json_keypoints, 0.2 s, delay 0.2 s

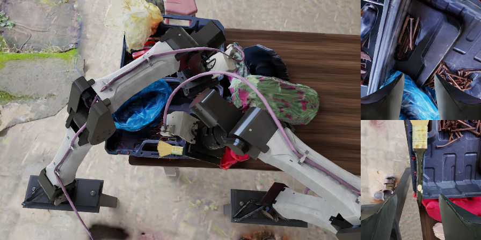R 130 -89 170, 3 45 -89, 100 -10 -1, 55. L 322 -50 115, 8 -28 -96, -93 -37 3, 39. Camera -40 -31 884, 32 1 -95, 7 -100 1
{"right": {"points": [126.5, -142.5, 276.9, 92.9, -85.2, 170.3, 167.2, -92.3, 169.2]}, "left": {"points": [311.7, -16.0, 230.1, 294.2, -60.4, 116.2, 348.8, -38.9, 114.6]}}

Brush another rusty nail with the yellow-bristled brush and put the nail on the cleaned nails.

{"right": {"points": [127.0, -141.2, 285.2, 94.1, -81.6, 179.5, 168.7, -88.0, 179.2]}, "left": {"points": [310.0, -5.8, 262.7, 296.8, -56.9, 150.9, 352.7, -35.6, 150.5]}}
